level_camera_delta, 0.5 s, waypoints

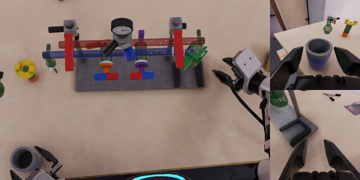R 222 884 322, -62 53 58, 68 0 73, 39. L -257 873 81, -73 17 67, 68 0 74, 73. Camera 927, 0 96 28, 100 0 0

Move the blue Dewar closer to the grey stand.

R500500500500500500501 L494523504500500499499
